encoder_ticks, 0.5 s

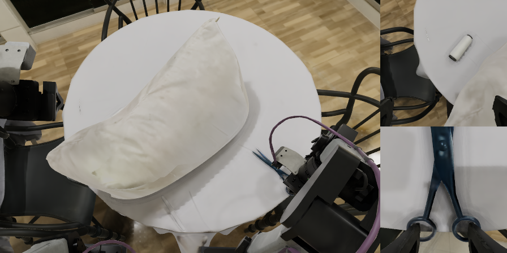R joints -38 99 48 -40 0 -84, 205 -360 13, 0 1 -100, 71 -70 -1, 43. L joints 12 73 91 -78 6 12, 276 241 317, 49 0 -87, -3 -100 -1, 90. Camera 1 -67 771, 45 1 -89, 2 -100 0
1614,3171,2594,1597,2047,1096,43,2186,2882,3080,1159,2120,2187,90

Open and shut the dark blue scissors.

1644,3175,2605,1593,2051,1130,71,2186,2882,3080,1159,2120,2187,90
